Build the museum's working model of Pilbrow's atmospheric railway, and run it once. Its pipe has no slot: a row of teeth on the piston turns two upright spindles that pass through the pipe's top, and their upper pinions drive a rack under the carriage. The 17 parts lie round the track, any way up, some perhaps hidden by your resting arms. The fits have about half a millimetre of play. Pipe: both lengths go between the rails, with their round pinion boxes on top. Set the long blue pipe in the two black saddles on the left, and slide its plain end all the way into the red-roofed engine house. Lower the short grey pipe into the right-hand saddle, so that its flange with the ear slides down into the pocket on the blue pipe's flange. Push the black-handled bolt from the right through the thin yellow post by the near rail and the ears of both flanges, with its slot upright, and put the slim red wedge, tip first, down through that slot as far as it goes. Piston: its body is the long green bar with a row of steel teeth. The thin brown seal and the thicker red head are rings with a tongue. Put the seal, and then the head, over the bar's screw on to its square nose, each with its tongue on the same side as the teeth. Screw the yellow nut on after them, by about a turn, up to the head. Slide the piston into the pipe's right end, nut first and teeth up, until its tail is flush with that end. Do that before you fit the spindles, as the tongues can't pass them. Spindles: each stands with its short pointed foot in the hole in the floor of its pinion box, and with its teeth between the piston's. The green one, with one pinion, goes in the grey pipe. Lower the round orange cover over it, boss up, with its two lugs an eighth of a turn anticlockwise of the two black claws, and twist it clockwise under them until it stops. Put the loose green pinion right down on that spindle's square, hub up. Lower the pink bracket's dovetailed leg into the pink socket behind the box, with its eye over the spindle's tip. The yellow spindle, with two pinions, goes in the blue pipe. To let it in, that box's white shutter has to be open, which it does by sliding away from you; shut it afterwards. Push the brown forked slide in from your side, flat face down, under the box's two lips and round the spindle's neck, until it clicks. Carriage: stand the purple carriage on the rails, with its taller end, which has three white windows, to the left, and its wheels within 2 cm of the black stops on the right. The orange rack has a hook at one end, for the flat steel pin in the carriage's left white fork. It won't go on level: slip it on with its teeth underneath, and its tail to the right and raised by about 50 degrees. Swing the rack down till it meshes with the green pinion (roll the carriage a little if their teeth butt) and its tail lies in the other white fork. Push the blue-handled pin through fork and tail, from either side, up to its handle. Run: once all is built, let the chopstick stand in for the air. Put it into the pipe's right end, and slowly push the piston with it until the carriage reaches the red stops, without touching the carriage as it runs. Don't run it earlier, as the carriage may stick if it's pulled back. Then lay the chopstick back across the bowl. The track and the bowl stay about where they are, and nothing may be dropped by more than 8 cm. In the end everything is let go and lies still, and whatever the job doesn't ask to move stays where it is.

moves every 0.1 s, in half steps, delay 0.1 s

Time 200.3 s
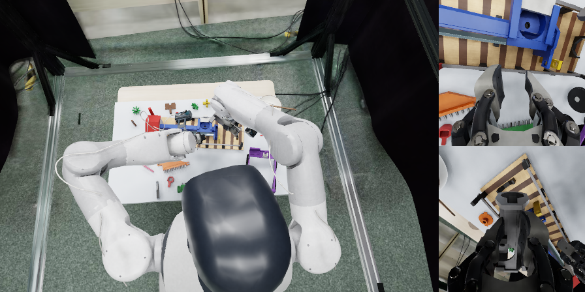C570 R522771370517599501442511420019e555670315 L484787364520587545595472511029e409691307

R519512512490464494490 Le509482505
R518514510491464495490e511524515 Le512480505
R518514510491466495490e514526515
R513516506488466495490
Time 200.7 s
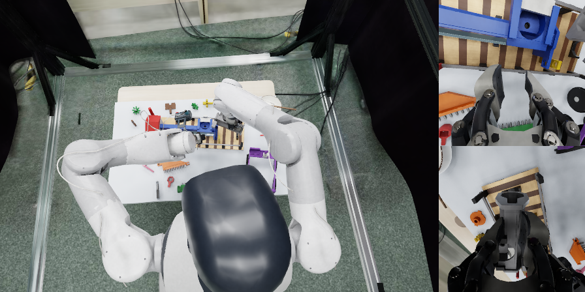C570 R526774372521598500466507406019e555674317 L484787364520587545595472511029e410689307

R513516509488464495490
R513518509488466495490
R513520509490470496490
R507516504494482498490 Le509486505
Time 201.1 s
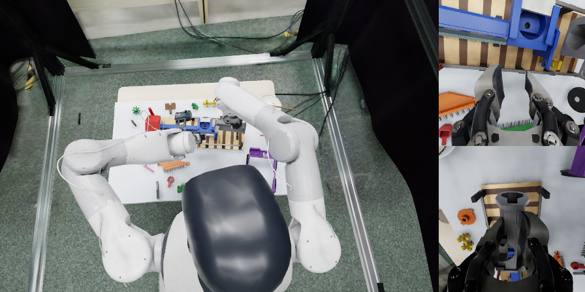C570 R528776374525597498491500400019e555679319 L484787364520587545595472511029e410688308

R504516501499494499490 Le512484505
R503516500e513518509
R504516498e513520509
R500518497
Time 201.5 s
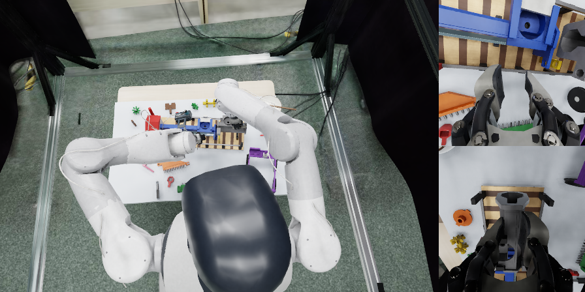C570 R529779374526597498496499400019e556682320 L484787364520587545595472511029e411687308

R501516499
R503516500
R504510501
R504504501
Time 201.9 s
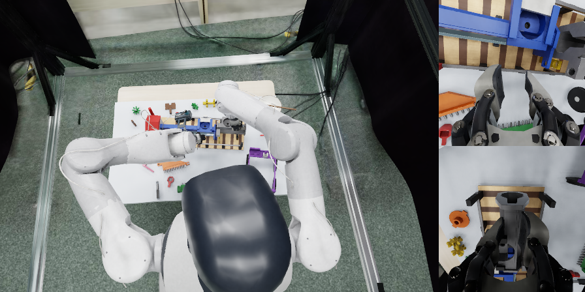C570 R529782374525597498496499400019e556684321 L484787364520587545595472511029e411687308

hold
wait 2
R501502501501500496490
R499500501504500493490
R492504501502500494490
